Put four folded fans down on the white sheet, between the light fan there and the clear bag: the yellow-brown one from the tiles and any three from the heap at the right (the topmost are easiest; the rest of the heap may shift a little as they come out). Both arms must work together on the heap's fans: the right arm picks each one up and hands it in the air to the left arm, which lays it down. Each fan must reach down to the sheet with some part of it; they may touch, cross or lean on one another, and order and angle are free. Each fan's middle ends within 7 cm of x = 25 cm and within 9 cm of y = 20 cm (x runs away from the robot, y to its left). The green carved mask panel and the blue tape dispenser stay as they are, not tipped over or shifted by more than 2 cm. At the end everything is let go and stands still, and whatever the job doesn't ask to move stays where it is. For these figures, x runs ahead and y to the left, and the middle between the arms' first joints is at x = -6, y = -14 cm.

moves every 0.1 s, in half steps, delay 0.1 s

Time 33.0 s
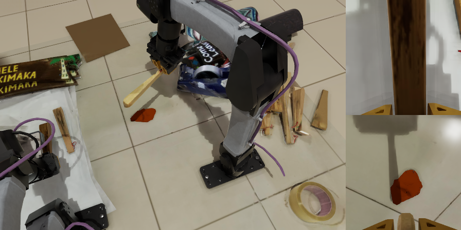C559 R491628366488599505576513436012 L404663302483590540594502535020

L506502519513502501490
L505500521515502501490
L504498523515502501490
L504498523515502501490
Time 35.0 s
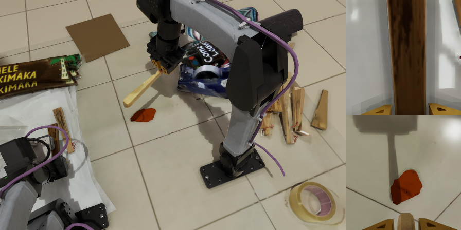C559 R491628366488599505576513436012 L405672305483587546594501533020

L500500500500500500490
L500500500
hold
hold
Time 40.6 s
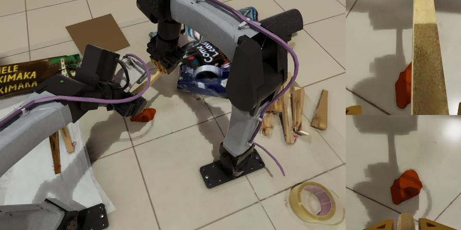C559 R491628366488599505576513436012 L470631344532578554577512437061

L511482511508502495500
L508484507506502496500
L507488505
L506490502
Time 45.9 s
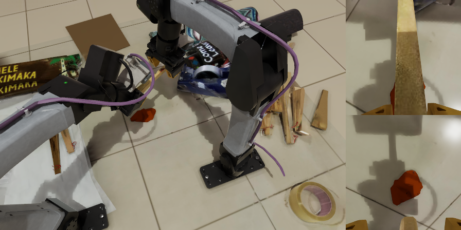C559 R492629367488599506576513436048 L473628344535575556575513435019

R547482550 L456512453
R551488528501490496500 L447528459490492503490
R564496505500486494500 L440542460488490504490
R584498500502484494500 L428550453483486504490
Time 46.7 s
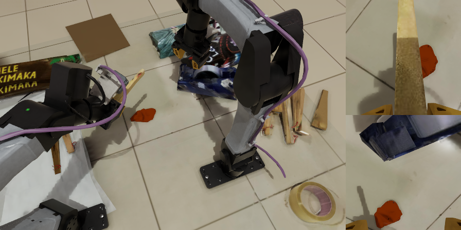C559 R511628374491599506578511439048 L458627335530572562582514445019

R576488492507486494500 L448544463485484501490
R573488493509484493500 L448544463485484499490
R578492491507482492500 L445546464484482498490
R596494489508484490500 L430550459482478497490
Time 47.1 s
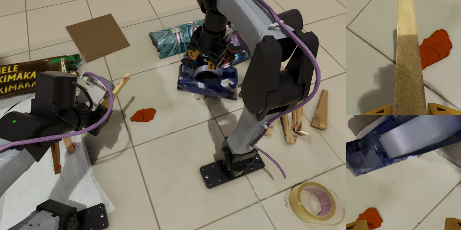C559 R523628372491599507581511443048 L449629332524573564587513453019

R577490495510486491500 L450544462484484496490
R573490493511484489500 L455544461485486494490
R579490494511482489500 L453548461483486494490
R598492494511484487500 L439550458483482494490
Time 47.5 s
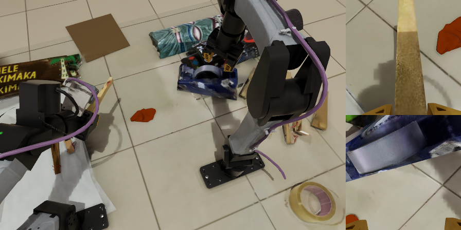C559 R534628371493599507584510447048 L440632329516574566592512464019

R580492498511486489500 L457546460483488494490
R575492499511482487500 L462544460485490494490
R579494500511482487500 L460546459485492494490
R596494500513484488500 L446550456485486494490
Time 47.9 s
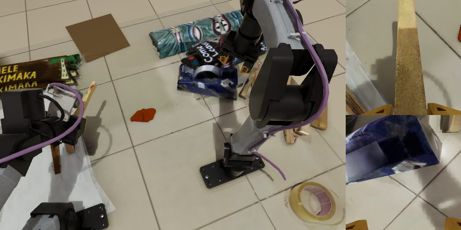C559 R546629369495600508586509450048 L430634325510574566596509475019

R578490504513486488500 L464546461485492494490
R575492505513482488500 L469544463486494492490
R581494507511480489500 L465544461486494492490
R599496505511482489500 L452548458486488491490
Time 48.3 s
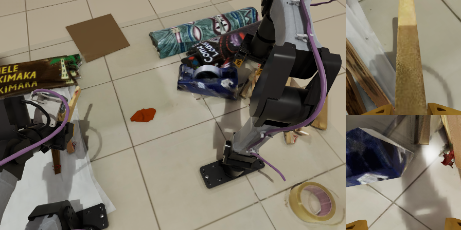C559 R558629367496600508588508454048 L421637322503575566599508486019

R578496508511484489500 L471544463486494491490
R576500514508482490500 L476544463488496491490
R582504516505480491500 L471544463489496489490
R599506516503482493500 L456548458490488488490
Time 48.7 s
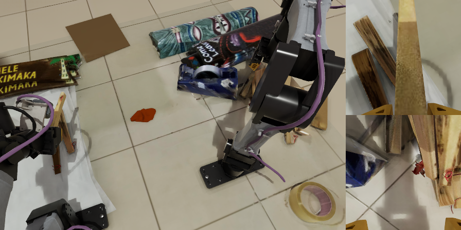C559 R569630365497600508591506458048 L412639319497576564600507496019

R583500518507484492500 L474542467490494488490
R580498520505482491500 L482544470490498488490
R586500515504482491500 L477546470490496486490
R602502513501482492500 L462550464491488484490
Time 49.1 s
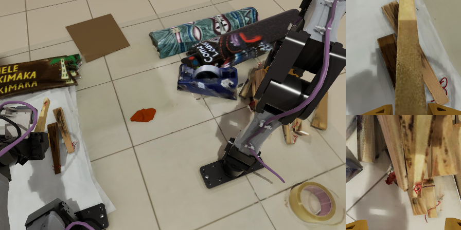C559 R581632365497600507593505462048 L403641315490576564600507507019

R580504509500486494500 L476546472491494484490
R579504506498484493500 L483550478495498485490
R585504502498482493500 L481554482496498488490
R597506498497484492500 L473558481498494489490
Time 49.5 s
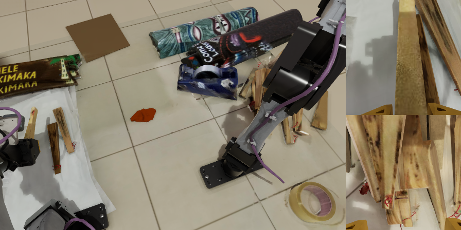C559 R592634365497600506594505467048 L395646310487579560599503516019

R579506494494486493500 L480550486500496489490
R565510492494486493500 L494548493501502492490
R553512495494488493500 L504546500503506493490
R550516491496492494500 L511548500503506493490
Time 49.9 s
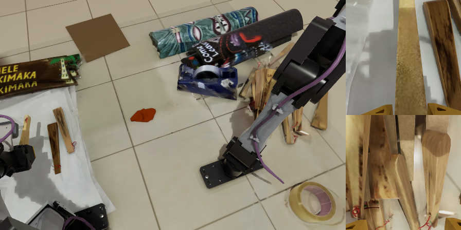C559 R603637365497600504596504472048 L390651308485580558598502522019

R550516493496494494500 L511544498502506490490
R546512496497494492500 L511538498503506493490
R544508502498496493500 L511534498503506493490
R544506504499496491500 L514534497501506492490
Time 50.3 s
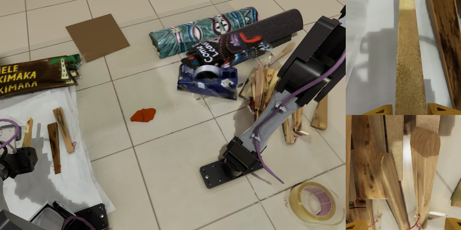C559 R607640364496600501597504474048 L390655308485580558598503522019

R544506504501498492500 L514534497502504490490
R544506502501498492500 L514534497500504489490
R545506504501498492500 L517534496500504489490
R541504505502498490500 L517530496500504489490
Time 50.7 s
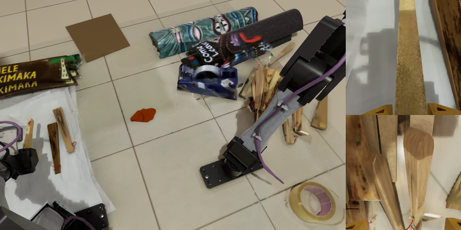C559 R609641363495600500597505475048 L389657308485580558598503522019

R534502506502498490500 L517528494500504489490
R530498505502498490500 L519526494500504489490
R530498505502498490500 L519524494500504489490
R530498505502500490500 L520524493500504489490
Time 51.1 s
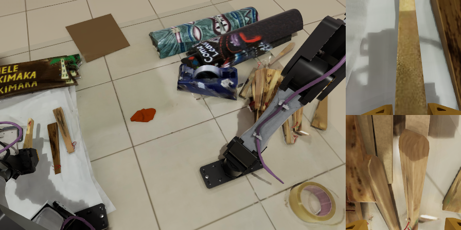C559 R610642363495600500597504476048 L389658309484579559598503522019

R530498505502500490500 L520524493500504489490
R530498505502500490500 L520524493499504487490
R528498504502500490500 L520524493501504487490
R528498506502500490500 L520524493500504489490
R528498506502500490500 L520524493500504489490
R528498506502500490500 L522522493500506489490
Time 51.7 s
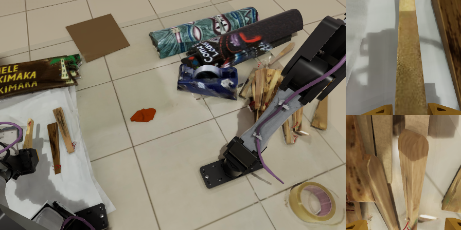C559 R610642363496600500597504476048 L389658308484579559597503522019

R528498506502500490500 L521522495500506489490
R528498506504500491500 L521522495500506489490
R526498505503500493500 L521522495500506489490
R520500503 L521522495500506489490
R516500502 L521522495500506489490
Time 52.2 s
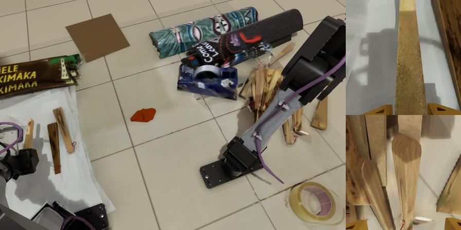C559 R612641364498600501597502476048 L389658308484579559598503522019

R512500502 L517520494500504489490
R512500502 L512512496498502493490
R512500502 L507506498
R512500502 L505502498
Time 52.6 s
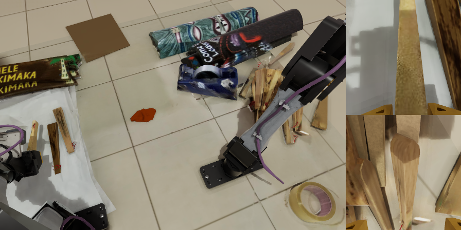C559 R612642364498600501597502476048 L391660308488580559598500521019

R512500502 L505502498
R510500502 L505504498
R506500500 L505504498
L505502498
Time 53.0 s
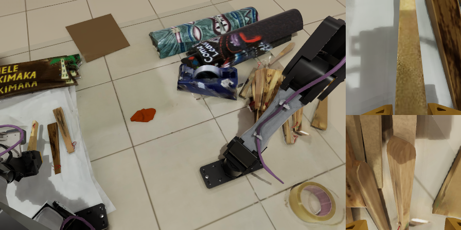C559 R613642364499600501597501476048 L391660308488580559598500521019

L505504498
L505504498
L507508498
L509514499
L509516499
L509518499
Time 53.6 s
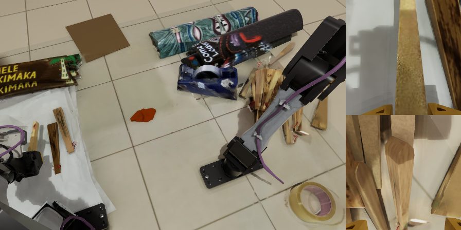C559 R614641364500600501597501476048 L391661308488580559598499521019

L508518501501500496490
L506516500
L507516503
L507516505
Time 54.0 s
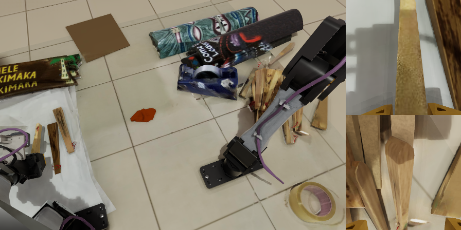C559 R614641364500600501597501476048 L392664307489580558598499520019

L507516505
L507516503
L509516505
L509514505
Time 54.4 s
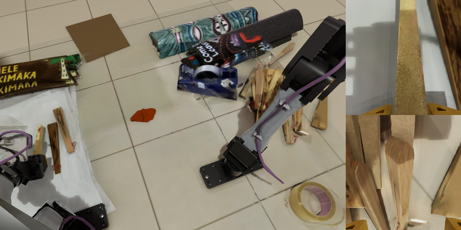C559 R614641364500600501597501476048 L392666307489580559598499520019

L509514505
L507514505
L507516503
L507516503
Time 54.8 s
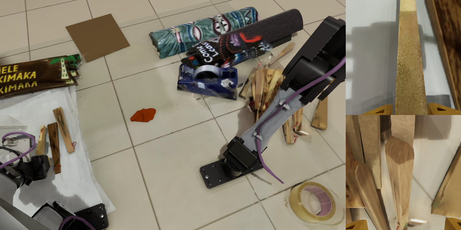C559 R614641364500600501597501476048 L393668307489580559598499520019

L506514502
L503512503
L501512503
L504514501
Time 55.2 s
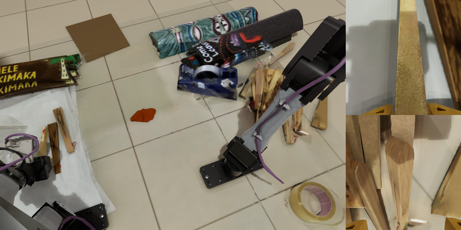C559 R614641364500600501597501476048 L393670308489580559598498519019

L504514501
L504514501
L502512501
L503514499
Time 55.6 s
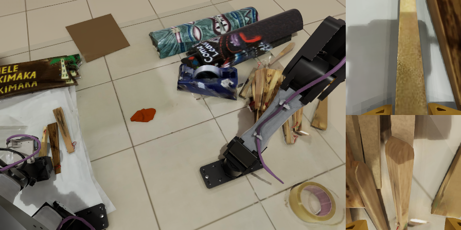C559 R614642364500600501597501476048 L393671308489579560598499519019

L506518496
L508522495495498496490
L500500500500500500490
L500500500
